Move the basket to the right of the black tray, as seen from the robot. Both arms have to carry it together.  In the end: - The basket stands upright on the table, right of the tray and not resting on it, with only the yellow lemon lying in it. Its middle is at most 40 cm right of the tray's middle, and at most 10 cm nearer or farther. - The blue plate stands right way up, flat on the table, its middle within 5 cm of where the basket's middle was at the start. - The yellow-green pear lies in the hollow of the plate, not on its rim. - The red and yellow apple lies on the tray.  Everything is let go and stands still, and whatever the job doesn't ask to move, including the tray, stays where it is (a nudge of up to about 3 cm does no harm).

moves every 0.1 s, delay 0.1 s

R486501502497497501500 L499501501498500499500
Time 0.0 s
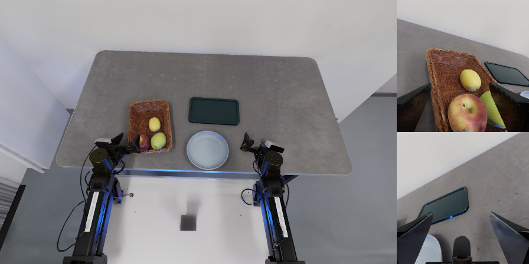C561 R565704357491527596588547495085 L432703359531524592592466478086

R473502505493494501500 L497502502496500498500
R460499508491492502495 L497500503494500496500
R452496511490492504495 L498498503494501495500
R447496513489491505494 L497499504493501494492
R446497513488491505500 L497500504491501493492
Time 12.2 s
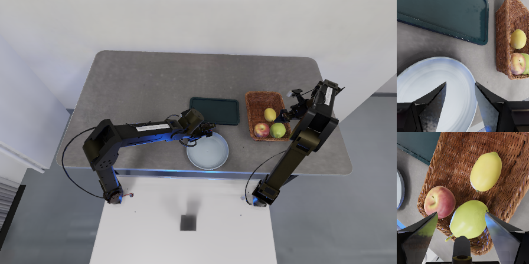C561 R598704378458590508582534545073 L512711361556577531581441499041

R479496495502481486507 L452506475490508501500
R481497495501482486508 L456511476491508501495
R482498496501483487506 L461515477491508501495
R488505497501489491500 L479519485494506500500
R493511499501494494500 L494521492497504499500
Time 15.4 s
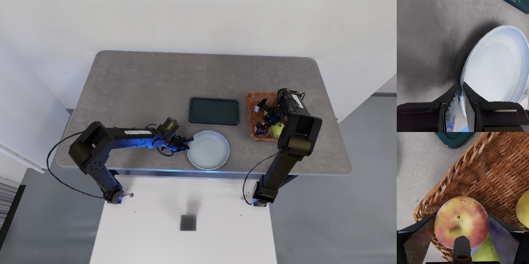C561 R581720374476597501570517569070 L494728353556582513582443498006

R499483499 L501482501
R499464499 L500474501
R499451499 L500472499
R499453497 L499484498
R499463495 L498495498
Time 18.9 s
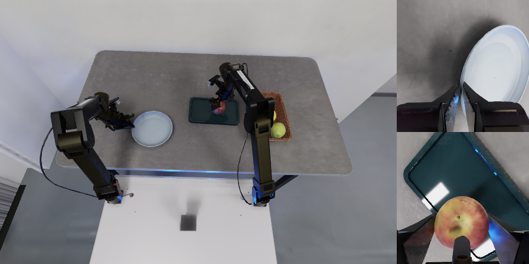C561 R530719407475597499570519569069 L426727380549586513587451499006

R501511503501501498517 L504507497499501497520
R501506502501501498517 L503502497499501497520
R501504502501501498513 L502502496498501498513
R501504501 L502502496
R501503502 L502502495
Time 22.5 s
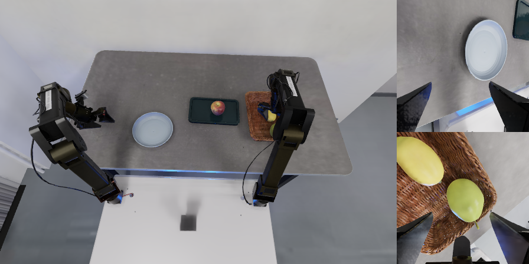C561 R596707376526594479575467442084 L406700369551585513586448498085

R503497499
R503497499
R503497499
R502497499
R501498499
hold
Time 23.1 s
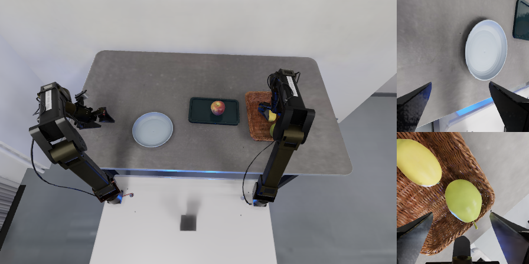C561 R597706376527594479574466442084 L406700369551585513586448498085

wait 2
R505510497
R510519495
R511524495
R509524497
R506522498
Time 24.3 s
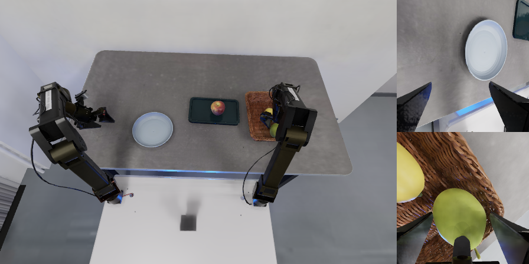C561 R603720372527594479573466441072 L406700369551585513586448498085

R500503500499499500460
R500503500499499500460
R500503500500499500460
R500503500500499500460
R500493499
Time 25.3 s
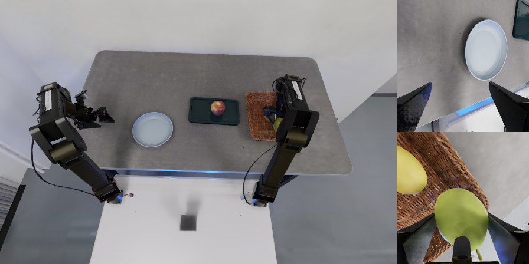C561 R603704373527594480574466442070 L406700369551585513586448498085

R499479495
R499491497
R499497498
R500498499
hold
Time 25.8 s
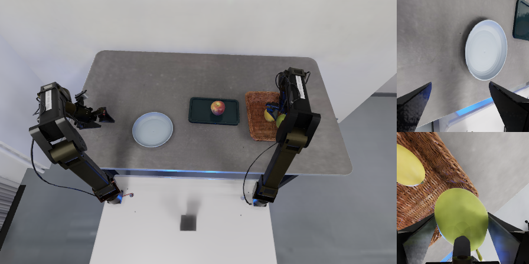C561 R603700372527594479574465442070 L406700369551585513586448498085

R500498500
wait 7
R486501500501497501490
R473501500502494501490
R454502502505490502490
R444504503506489503490
R438505503507488504490
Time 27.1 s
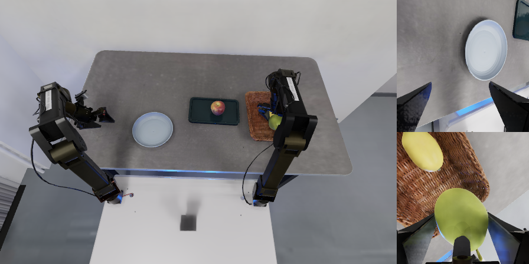C561 R588700372528595486582469451070 L406700369551585513586448498085

R438505503507488504490
R437504503508488504490
R437504503508488503490
R436505503508488503490
R437505503507488504490
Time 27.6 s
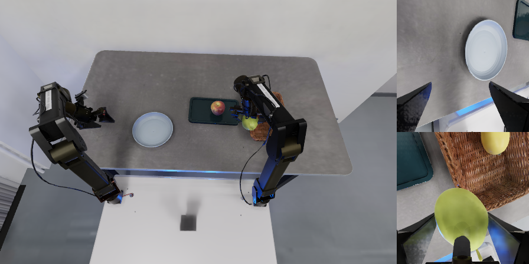C561 R557701373525597504592477469070 L406700369551585513586448498085

R437504502507488504490
R437504503507488503490
R436504504508487503490
R437503504508487503490
R437503504508488503490
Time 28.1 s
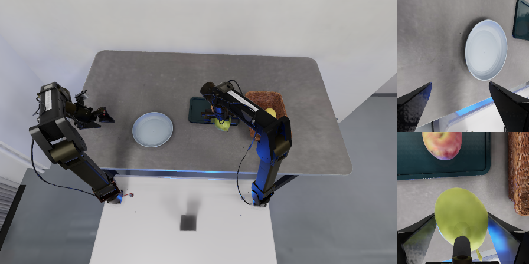C561 R527703374517597519598484491070 L406700369551585513586448498085

R437503504508488503490
R438504504508487503490
R437503504508487503490
R437503505508487503490
R437503504508486502490
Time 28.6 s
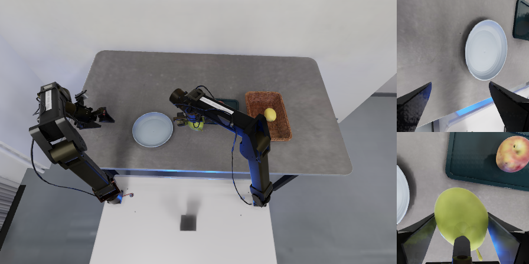C561 R496704375507594532599489511070 L406700369551585513586448498085

R437504503508486502490
R436504503508486502490
R436504503508485503490
R437504503508485502490
R441510504507487502490
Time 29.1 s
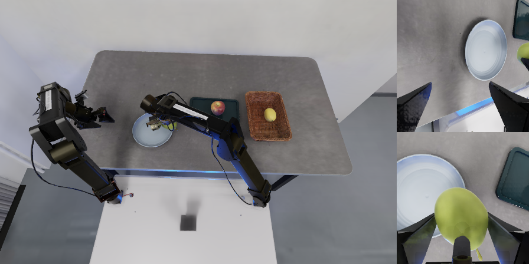C561 R465705377493590543594491533070 L406700369551585513586448498085

R447517504506489501490
R465528505504493499490
R479536506502496499490
R487531508
R490525507
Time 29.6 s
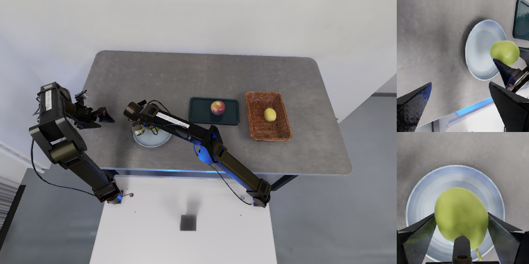C561 R450717379488588547590489543070 L406700369551585513586448498085

R494520504
R495518503
R496511502501500501516
R497506501501500500516
R498504501501500500513
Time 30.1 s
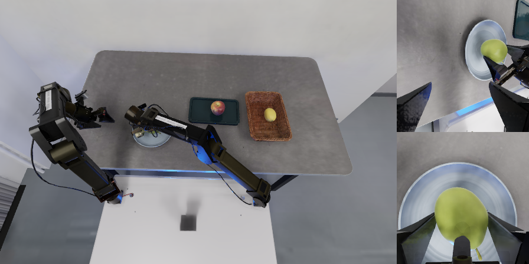C561 R449722380488587547590490543083 L406700369551585513586448498085

R498504500
R498505500
R497504500
R497504500
R498504500
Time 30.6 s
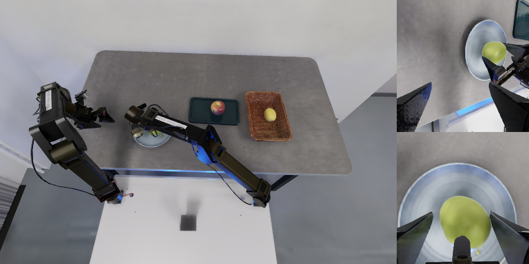C561 R449722380488587548590489543084 L406700369551585513586448498085

R498503499
R499502499
hold
hold
hold
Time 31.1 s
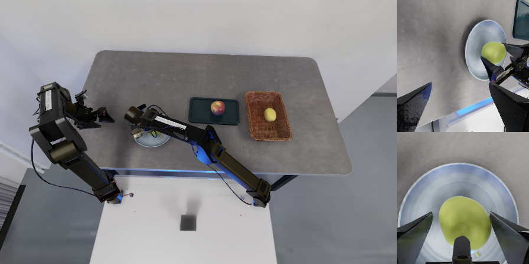C561 R448722380488587548590489543085 L406700369551585513586448498085

R501491495
R503482490
R508466482
R511455477
R521456476
R530463477
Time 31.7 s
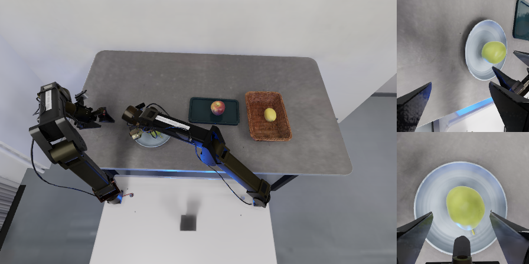C561 R452708371487587547589489544085 L406700369551585513586448498085

R527472484
R520478489
R511488494
R504494498
R502497500
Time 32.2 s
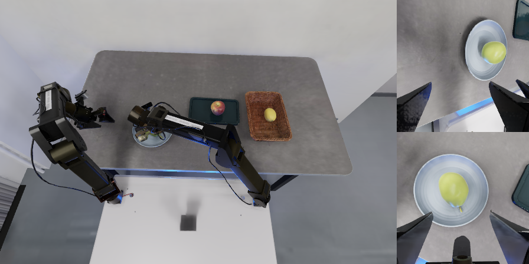C561 R460701365488587547589489544085 L406700369551585513586448498085

R502497501
R501496501
R501496501
R501496501
R501497501
R501498500
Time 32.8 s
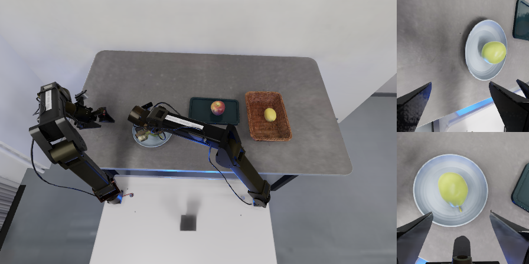C561 R460700365488587548590489543085 L406700369551585513586448498085

hold
hold
hold
hold
hold
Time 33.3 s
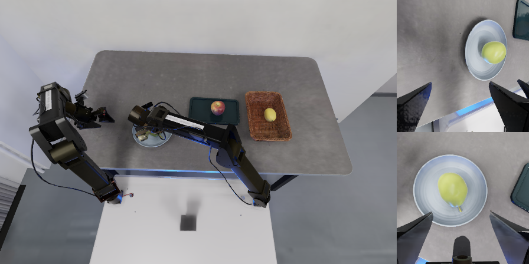C561 R460700365488587548590489543085 L406700369551585513586448498085

hold
hold
hold
hold
hold
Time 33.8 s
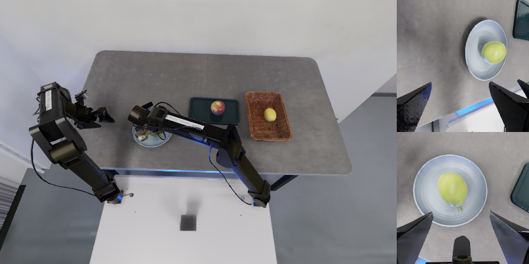C561 R460700365488587548590489543085 L406700369551585513586448498085

hold
hold
hold
hold
hold
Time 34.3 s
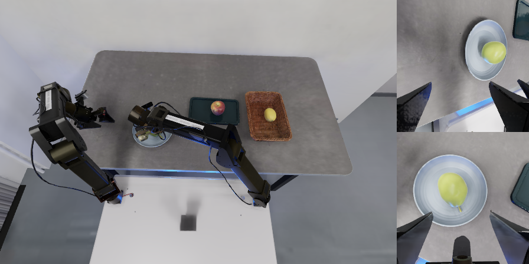C561 R460700365488587548590489543085 L406700369551585513586448498085

done
